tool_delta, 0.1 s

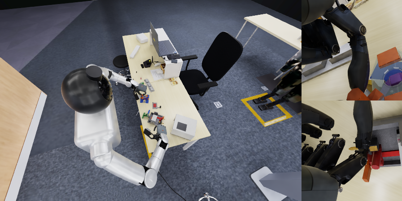R 34 1010 334, -34 94 2, 6 0 100, 38, tips 22 90 51, 6 152 132, -22 87 78, -43 102 82, -63 120 75. L -90 1033 767, 0 100 2, -100 0 2, 10, tips 20 -60 64, 13 -124 130, -18 -101 59, -38 -117 63, -56 -130 67. Camera 1081, 0 83 56, 100 0 0

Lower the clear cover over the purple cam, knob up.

R500500500500500500502t500500500i500500500l500500500 L501500503500500500490t500500500i500500500
